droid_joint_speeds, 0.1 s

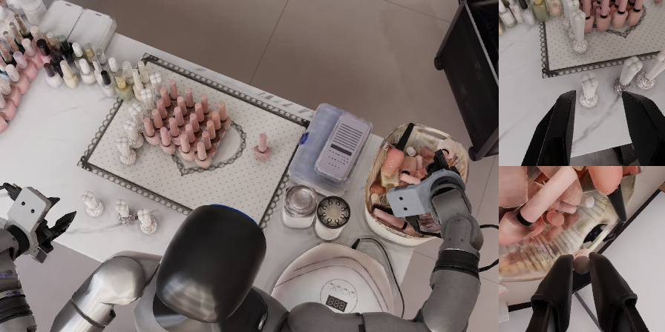R joints -73 -81 62 18 -23 -28 34, 387 -240 136, 63 20 -75, 49 65 58, 12. L joints 59 26 68 -26 -44 17 -65, 75 325 141, 80 -21 -56, -26 -97 -2, 35. Camera -163 -116 1320, 34 14 -93, 38 -93 0

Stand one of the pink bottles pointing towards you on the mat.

[0.01, 0.01, 0.00, 0.00, -0.01, 0.01, -0.01, 1.00, 0.00, 0.00, 0.00, 0.00, 0.00, 0.00, 0.00, 0.57]
